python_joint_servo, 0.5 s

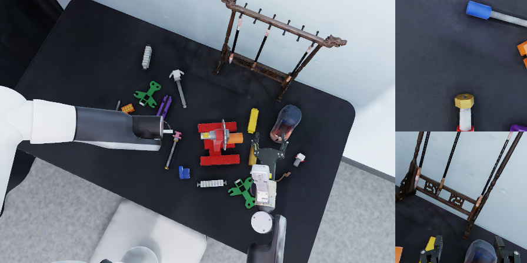R joints 13 33 -25 -80 14 -8 -1, 601 -200 144, 94 34 -4, 34 -88 35, 69. L joints -91 20 123 -78 95 -58 2, 453 133 32, 9 9 -99, 88 46 12, 46. Camera 321 -96 1029, 21 11 -97, 48 -88 0
right.servo_j([0.226, 0.576, -0.444, -1.404, 0.251, -0.140, -0.018])
right.gripper.move(0.069)
left.servo_j([-1.587, 0.340, 2.141, -1.357, 1.659, -1.008, 0.041])
left.gripper.move(0.046)

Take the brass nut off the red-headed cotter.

left.servo_j([-1.604, 0.299, 2.223, -1.327, 1.613, -0.945, 0.040])
